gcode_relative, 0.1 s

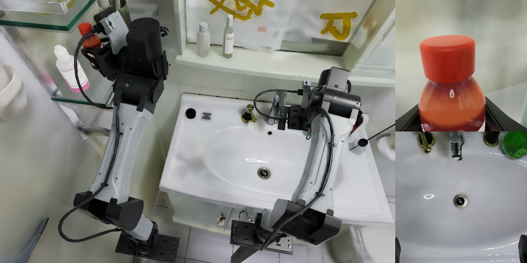R 256 -301 313, 46 -11 -88, -23 -97 0, 98. L 348 248 547, 51 86 0, 86 -51 -4, 42. Camera -144 29 881, 57 -3 -82, -7 -100 -1

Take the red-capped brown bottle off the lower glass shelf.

T1 G91 G1 X0.1 Y2.5 Z5.0 A-0.1 B-0.6 C1.1 S98.2
T2 G91 G1 X-3.0 Y-11.5 Z2.0 A0.1 B0.1 C-2.6 S28.3
